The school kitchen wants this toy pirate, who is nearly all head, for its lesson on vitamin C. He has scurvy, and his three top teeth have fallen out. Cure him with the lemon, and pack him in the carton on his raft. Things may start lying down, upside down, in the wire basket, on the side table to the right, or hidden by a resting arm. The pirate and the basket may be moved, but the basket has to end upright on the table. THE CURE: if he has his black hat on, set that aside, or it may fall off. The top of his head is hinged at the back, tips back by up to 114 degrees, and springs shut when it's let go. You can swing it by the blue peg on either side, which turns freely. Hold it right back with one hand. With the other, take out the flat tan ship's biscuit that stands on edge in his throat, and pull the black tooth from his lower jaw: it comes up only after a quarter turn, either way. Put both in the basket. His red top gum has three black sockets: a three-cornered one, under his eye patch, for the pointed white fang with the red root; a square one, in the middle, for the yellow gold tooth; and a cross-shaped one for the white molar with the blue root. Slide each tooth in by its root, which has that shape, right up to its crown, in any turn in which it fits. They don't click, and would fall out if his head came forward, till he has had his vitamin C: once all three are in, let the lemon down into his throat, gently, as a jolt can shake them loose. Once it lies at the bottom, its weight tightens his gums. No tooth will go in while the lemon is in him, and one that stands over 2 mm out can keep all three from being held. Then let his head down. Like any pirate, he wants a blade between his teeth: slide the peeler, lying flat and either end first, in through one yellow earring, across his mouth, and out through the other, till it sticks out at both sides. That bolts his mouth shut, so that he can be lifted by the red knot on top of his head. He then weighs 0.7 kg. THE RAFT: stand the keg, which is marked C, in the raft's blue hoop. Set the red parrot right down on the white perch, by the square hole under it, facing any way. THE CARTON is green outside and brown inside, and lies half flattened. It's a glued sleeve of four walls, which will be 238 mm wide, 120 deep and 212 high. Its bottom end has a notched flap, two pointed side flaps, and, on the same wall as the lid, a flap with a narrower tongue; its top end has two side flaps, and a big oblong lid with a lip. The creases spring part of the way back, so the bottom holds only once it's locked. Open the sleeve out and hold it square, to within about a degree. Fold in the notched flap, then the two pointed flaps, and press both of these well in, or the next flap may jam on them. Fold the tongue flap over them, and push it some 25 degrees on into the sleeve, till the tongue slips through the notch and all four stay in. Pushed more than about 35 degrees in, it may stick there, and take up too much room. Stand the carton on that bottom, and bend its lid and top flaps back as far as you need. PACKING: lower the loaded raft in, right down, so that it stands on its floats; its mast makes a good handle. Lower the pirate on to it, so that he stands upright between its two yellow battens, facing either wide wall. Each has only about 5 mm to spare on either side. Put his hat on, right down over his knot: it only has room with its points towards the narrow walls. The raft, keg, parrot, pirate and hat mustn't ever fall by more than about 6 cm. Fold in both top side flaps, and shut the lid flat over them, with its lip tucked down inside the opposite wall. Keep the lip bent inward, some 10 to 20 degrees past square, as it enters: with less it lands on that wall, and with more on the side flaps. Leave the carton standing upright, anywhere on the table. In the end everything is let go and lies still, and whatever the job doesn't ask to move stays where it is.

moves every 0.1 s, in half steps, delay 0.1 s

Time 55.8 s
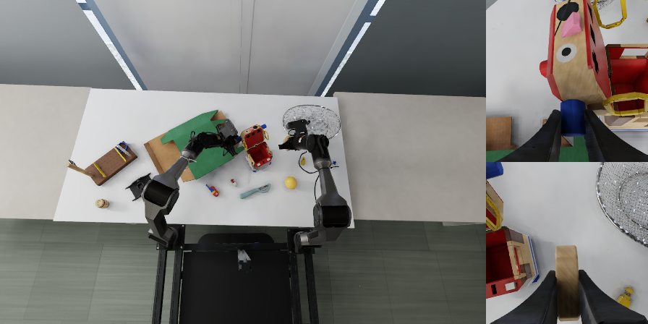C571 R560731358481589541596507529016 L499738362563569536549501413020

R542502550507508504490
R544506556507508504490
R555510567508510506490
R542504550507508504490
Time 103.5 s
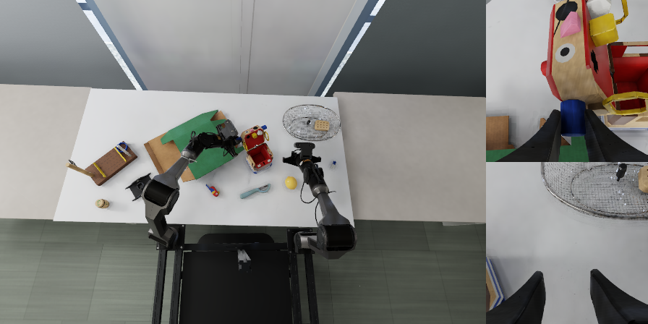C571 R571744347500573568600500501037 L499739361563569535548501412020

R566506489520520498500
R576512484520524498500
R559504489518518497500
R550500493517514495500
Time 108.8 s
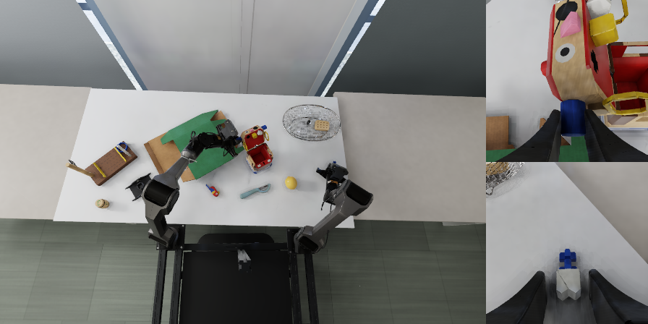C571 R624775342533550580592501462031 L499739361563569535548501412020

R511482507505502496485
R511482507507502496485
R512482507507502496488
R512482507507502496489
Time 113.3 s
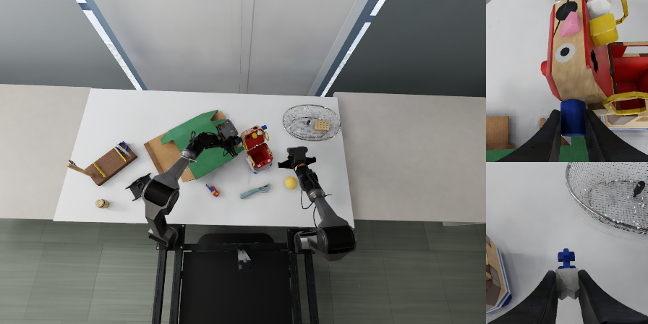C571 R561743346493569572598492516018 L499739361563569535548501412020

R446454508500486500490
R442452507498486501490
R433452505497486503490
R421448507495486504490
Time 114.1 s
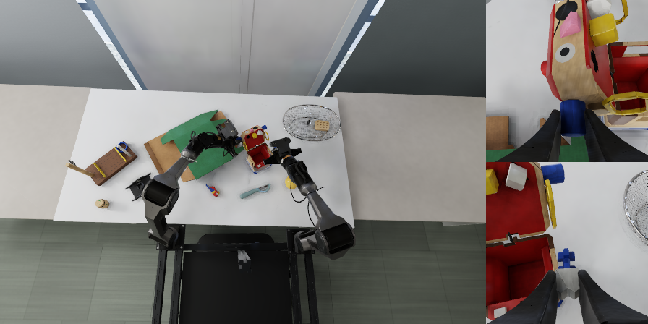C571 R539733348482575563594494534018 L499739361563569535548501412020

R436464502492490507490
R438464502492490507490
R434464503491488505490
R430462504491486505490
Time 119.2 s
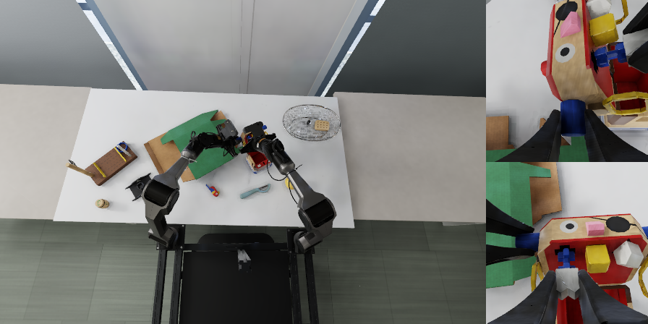C571 R513729357472582551589501546018 L499739361563569535548501412020

R493498511
R496496507
R497494505
R497494505
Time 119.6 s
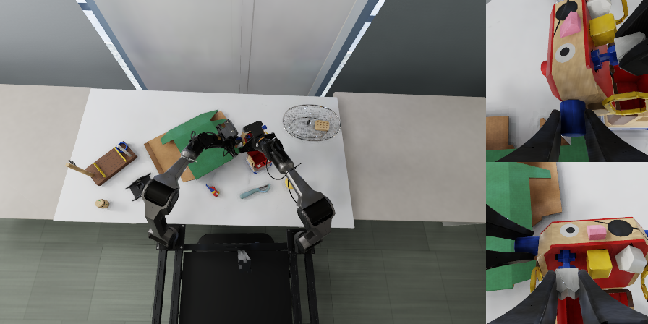C571 R513730357472582551589501546018 L499739361563569535548501412020

R497494505
R497494505
R497494505
R497494505
R497494505
R497494505
R497494505
R499494504
R499494504
R495496510
R492498515
R492498517
R492498517
R492500517
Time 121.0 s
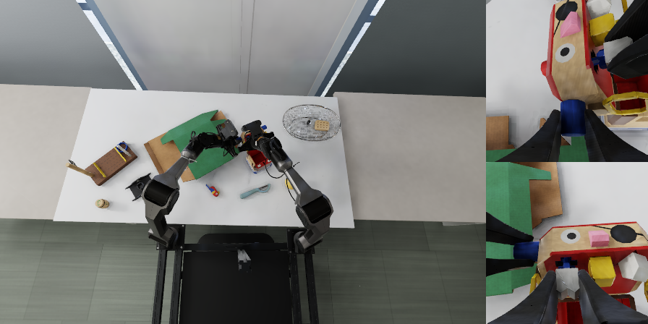C571 R512731359472582551589501546018 L499739361563569535548501412020

R491500517
R493498512
R496494507
R499494504
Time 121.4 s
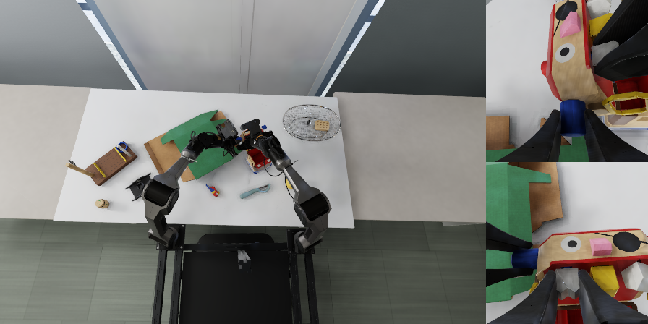C571 R511732361472581551589501546018 L499739361563569535548501412020

R499494504
R499494504
R499494504
R499494504
R499494504
R499494504
R499494504
R499494504
R499494504
R499494504
R499494502
R501496502
R501496502
R501496502
R501496502
R501496502
R501496502
R501496502
R501496502
R501496502
R501496502500500500514
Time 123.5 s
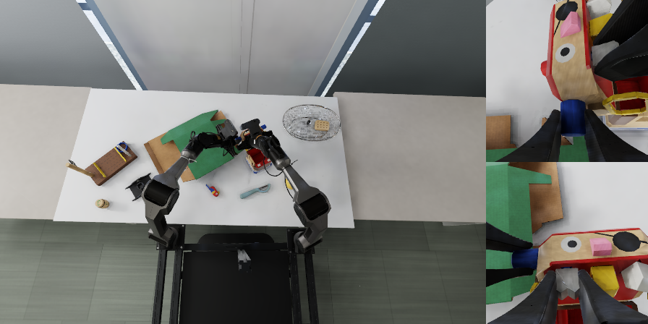C571 R511731361472581551589501546018 L499739362563569535548501412020

R501496502500500500508
hold
R505508494
R507518488493498496500
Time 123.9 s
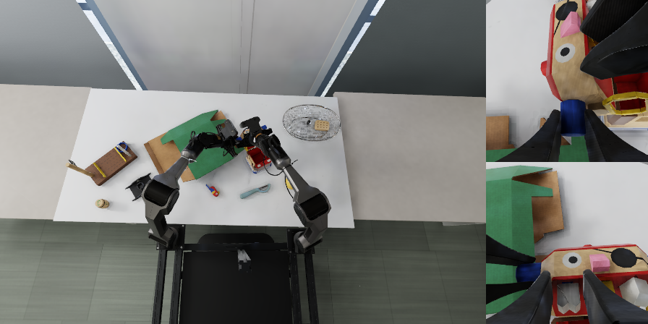C571 R510728363470579554589502546026 L499739361563569535548501412020

R507518488493498496500
R509518487493498496500
R507518488493498496500
R507518488492498494500
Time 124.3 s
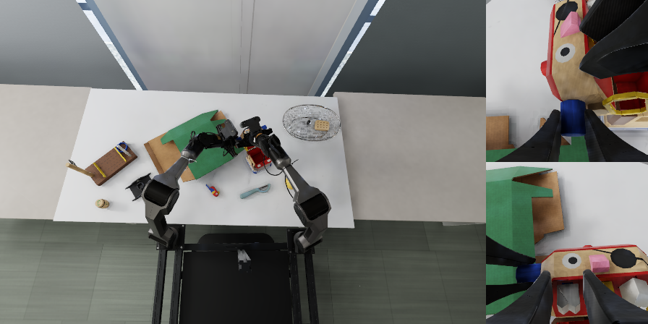C571 R510728363470579554589503546026 L499739361563569535548501412020

R507518488492498494500
R507518488492498494500
R507520488492498494500
R507520488492498494500
R506520486492498494500
R506520486492498494500
R507520488492498494500
R507520488492498494500
R506520486492498494500
R509520487492498494500
R523498464492498494500
R537476443492498494500
R556490427489498493540
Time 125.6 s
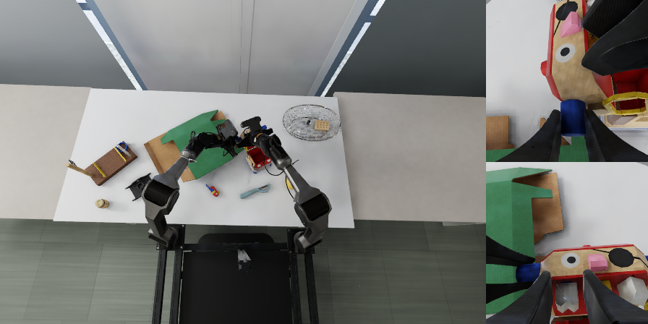C571 R511725361470578555589502546026 L499739361563569535548501412020

R567518424487498491540
R572548425485498490540
R552546443487498491524
R549544446489498493511
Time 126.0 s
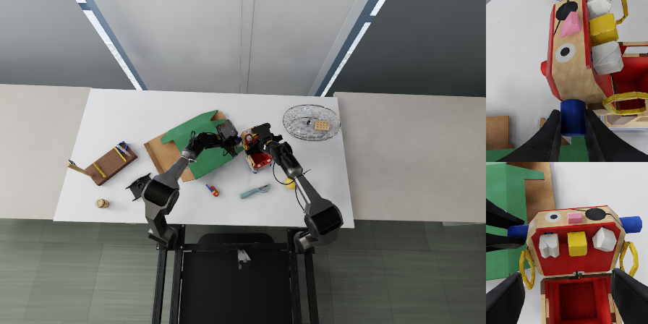C571 R521726352472580552589502545079 L499739361563569535548501412020

R554544442489498493500
R564550435489498493500
R549542448490498495500
R549542448490498495500
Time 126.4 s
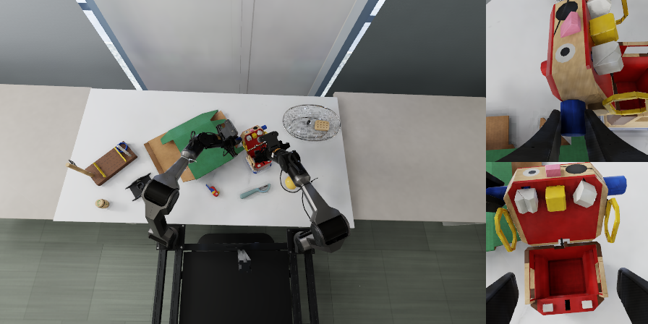C571 R530731345473582551590502544081 L499739361563569535548501412020

R554544442490498495500
R564550433489498493500
R548542444490496495500
R546544445490496495500
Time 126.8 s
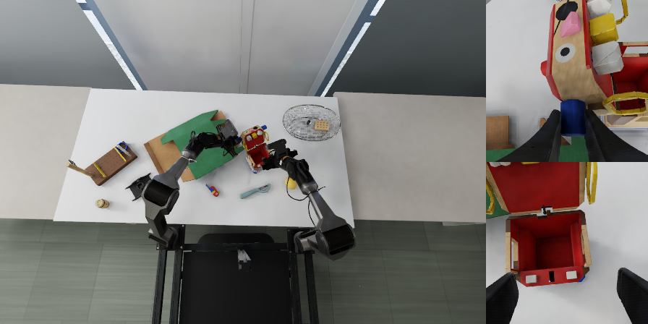C571 R539735338475583550590501543081 L499739361563569535548501412020

R551546441490496495500
R562552434488498493500
R546542445488496495500
R546542443488496495500
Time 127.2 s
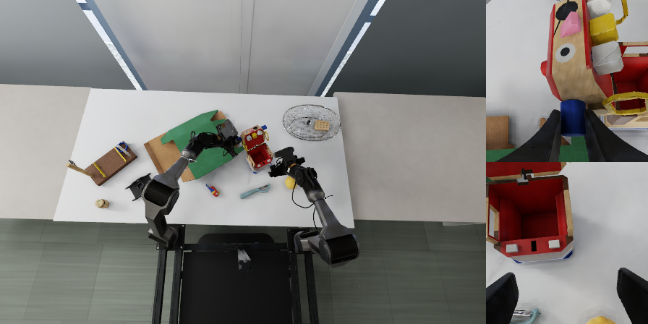C571 R548740332477584549590500543081 L499739361563569535548501412020

R548546438488496495500
R558552429488496495500
R543544441489496497500
R541542442489496497500
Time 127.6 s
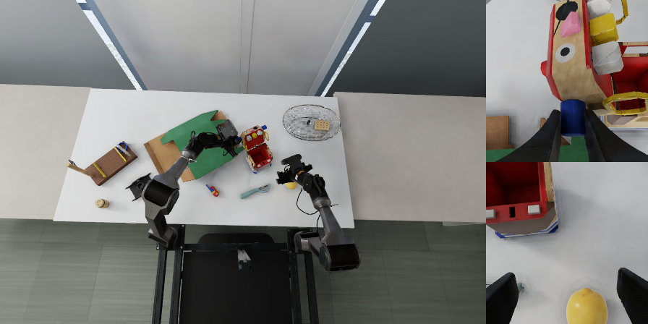C571 R557744325479585548591499542081 L499739361563569535548501412020

R541542442489496497500
R540544438489494497500
R532542440487494500500
R519536451488494501500
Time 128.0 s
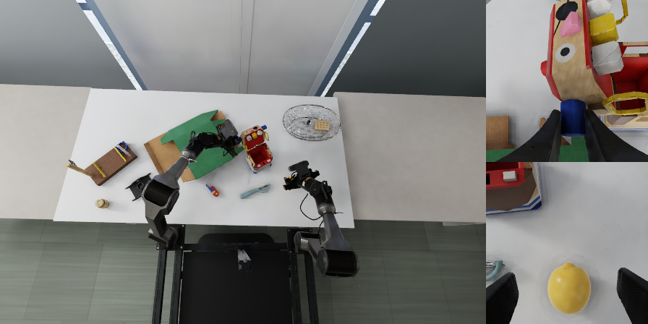C571 R565748320482586548591497541081 L499739361563569535548501412020

R505538459488494501500
R496542466488492503500
R495542470488494503500
R496540474488494503500
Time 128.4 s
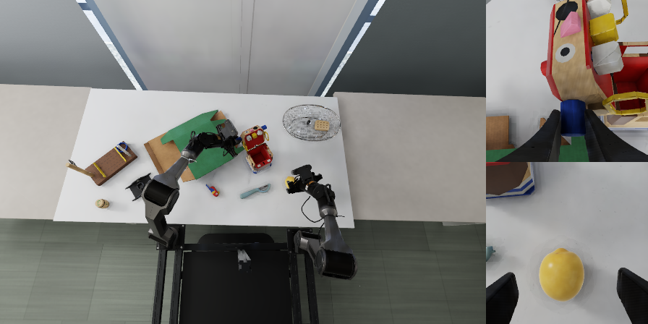C571 R567751318481586547591497542081 L499739361563569535548501412020

R495540476488496503500
R495542475488496503500
R495542475488496503500
R493540475487496504500
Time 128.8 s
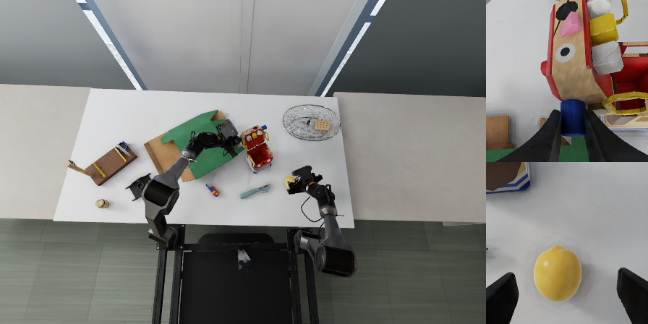C571 R569754318482586547591496541081 L499739361563569535548501412020

R491532476487496504500
R488528474488496503500
R488524474488494503500
R488524472488494503500
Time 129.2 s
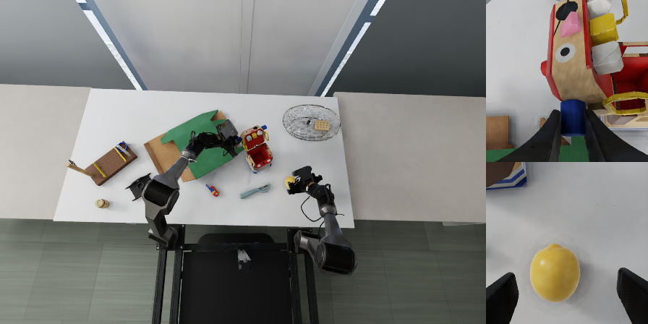C571 R569755318482586547591496541081 L499739361563569535548501412020

R486524473488494503500
R486524475487496506500
R486522475487496506500
R486522475489496505500
R486522473489496505500
R486522473489494505500
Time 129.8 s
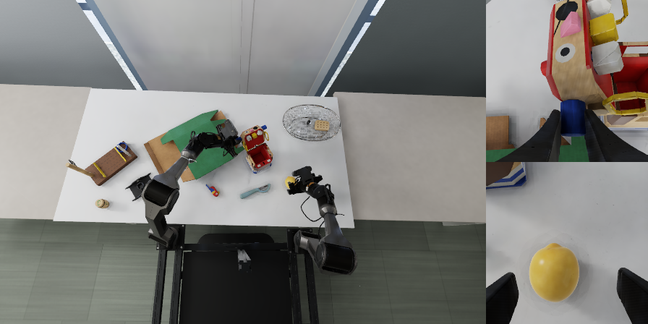C571 R569755318482586547591496541081 L499739361563569535548500412020

R486522475488494503500
R486522475488494503500
R486522475488496503500
R480534466483508507500
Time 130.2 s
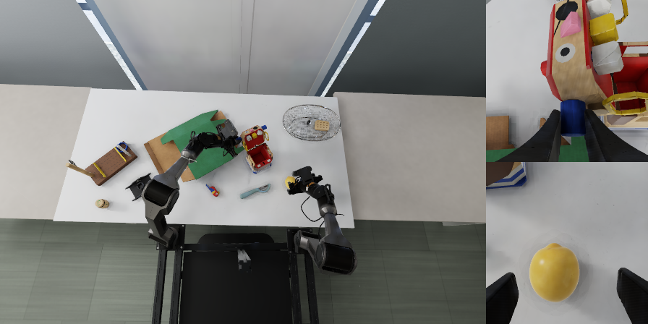C571 R569755318482586547591496541081 L499739361563569535548500412020

R475546457479522508500
R473558458479526506500
R476562461479524506500
R485548469484514503500
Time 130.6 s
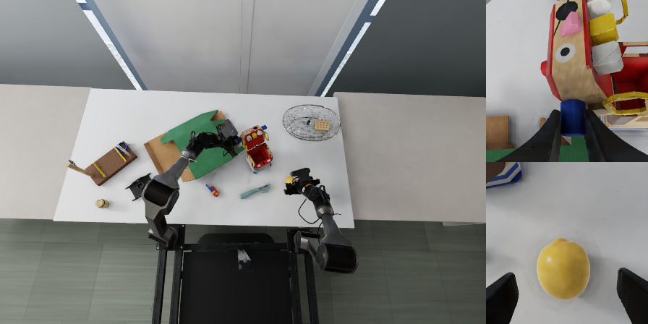C571 R566760316487588546596501526081 L499739361563569535548500412020

R487546477486504502500
R488544481488498501500
R488546481488494501500
R487540479488494501500
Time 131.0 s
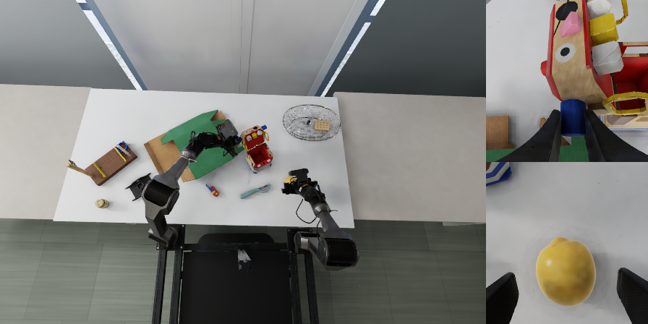C571 R566764317488588546597501523081 L499739361563569535548500412020

R486538479488494501500
R485538477486494502500
R486538479488494503500
R486538479488494503500
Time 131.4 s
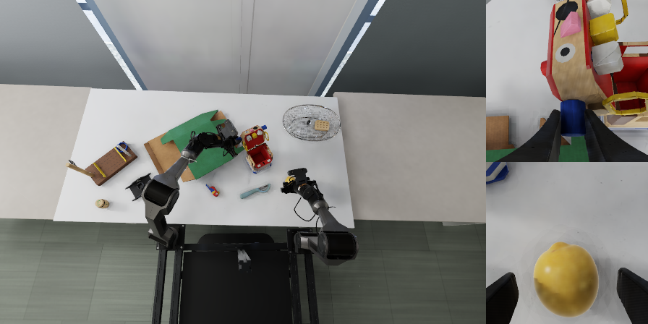C571 R566766319488588546597501524081 L499739361563569535548500412020

R485532477488494503500
R486528473488494503495
R487524470488494503495
R487524470488494501492
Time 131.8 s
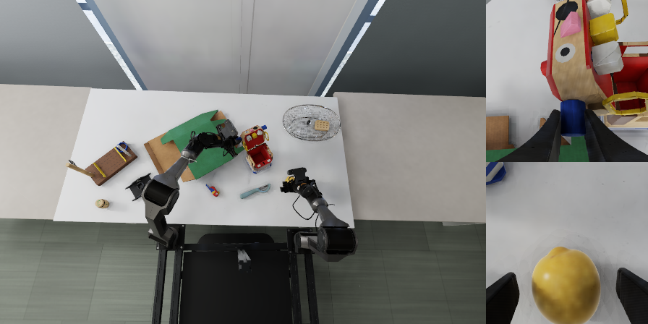C571 R566767319488588546597501524076 L499739361563569535548500412020

R487524470486494502492
R487524469486494502492
R487522470488494503492
R487522470488494503492
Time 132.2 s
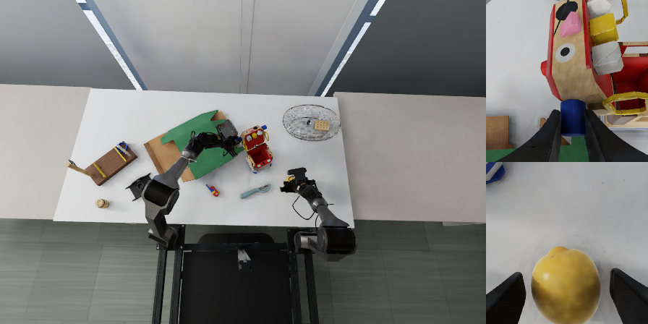C571 R566767319488588546597501523065 L499739361563569535548500412020

R487522470488492503492
R487522469488494503492
R487522469487494504492
R487522469487494504492
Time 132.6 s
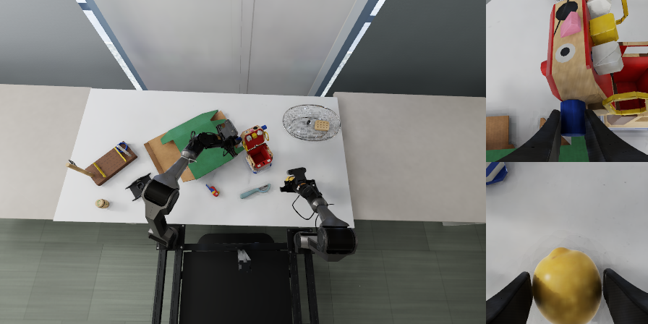C571 R565767319488588546597501524055 L499739361563569535548500412020

R487522469487494504492
R487522470487494504492
R487522470487494504492
R487522469487494504492
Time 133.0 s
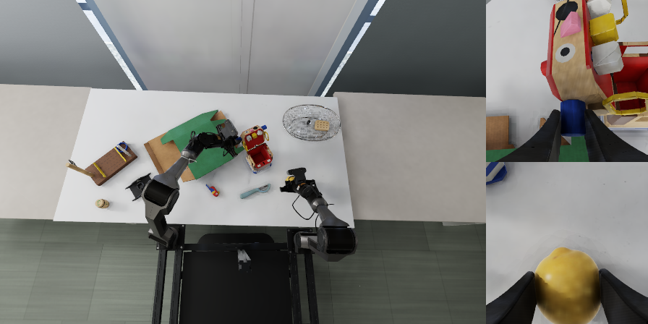C571 R565767319488588546597501524049 L499739361563569535548500412020

R487522470488494503495
R487522470488494503495
R487522470488494501506
R487522470487494504500
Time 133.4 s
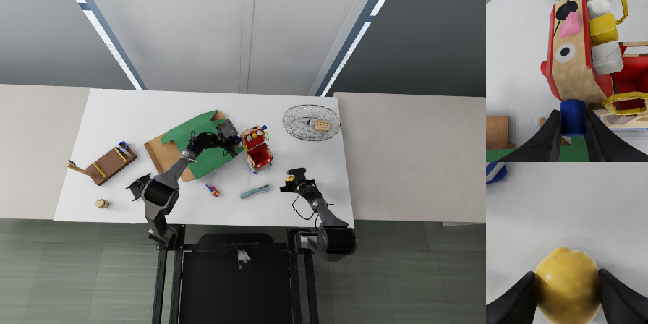C571 R565767319488588546597501524049 L499739361563569535548500412020

R487522470487496504500
R487520470488494503500
R487520470488494503500
R487520470488494503500
R487520470488494503500
R487520470488494503500
R487522470488494503500
R487522470488494503500
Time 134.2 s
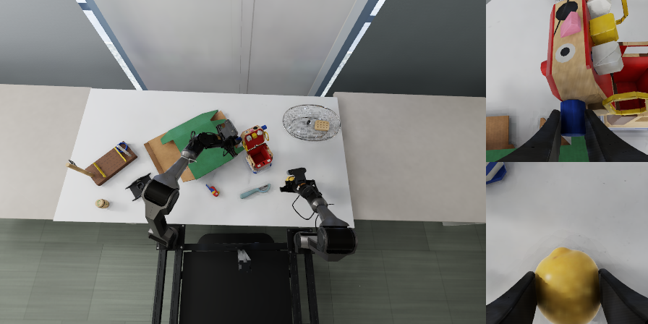C571 R565767319488588546597501524049 L499739361563569535548500412020

R487520470488494503500
R487520470487494504500
R487520470487494504500
R487492470486494502490
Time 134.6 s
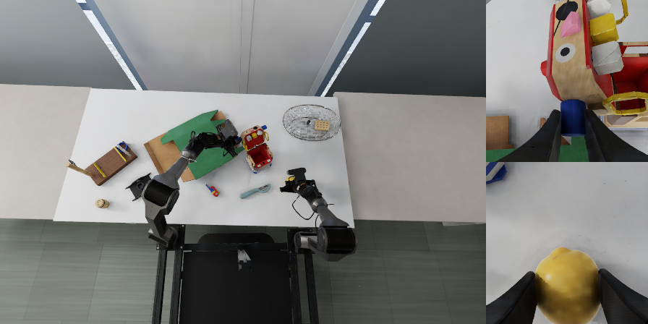C571 R566767319489588546597500523049 L499739361563569535548500412020

R487464470486494502490
R466440489487490500490
R443432511487486500490
R424434531489482497490
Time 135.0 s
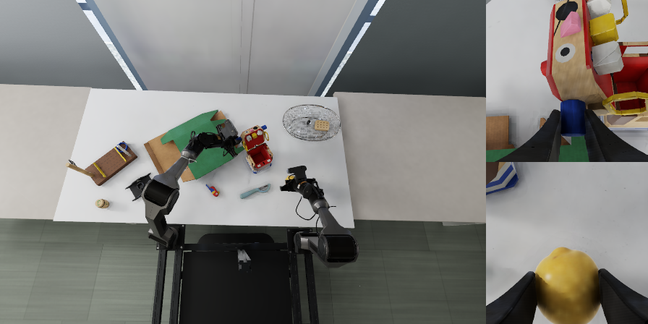C571 R560757322486589544596501528049 L499739361563569535548500412020

R413436538489480497490
R420452534489482497490
R430468525486484496490
R439476520486484496490
